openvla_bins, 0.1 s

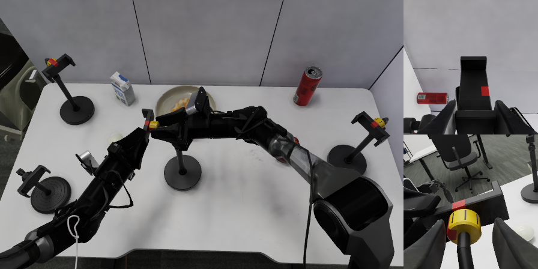R -99 -18 686, -98 2 20, 14 -63 77, 38. L -138 7 669, 47 -77 44, -1 -50 -86, 30. Camera 846, -1 -51 -86

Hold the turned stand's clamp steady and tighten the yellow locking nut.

128 127 128 161 133 125 96 128 128 128 128 128 128 48
